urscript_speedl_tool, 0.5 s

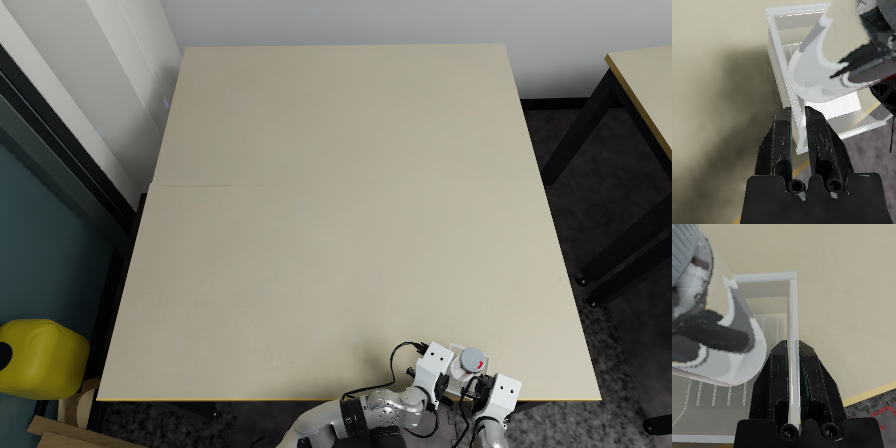R 314 1033 178, 22 52 82, 94 10 -32, 5. L 224 1022 183, 59 66 47, 79 -33 -52, 9. Camera 1070, -1 87 49, 100 1 0

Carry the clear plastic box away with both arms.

speedl(in_tool([0.125, -0.021, -0.030, 0.22, -0.04, -0.15]), a=5) # right
rq_move(255) # right
speedl(in_tool([0.097, 0.038, -0.071, 0.19, 0.11, -0.19]), a=5) # left
rq_move(255) # left
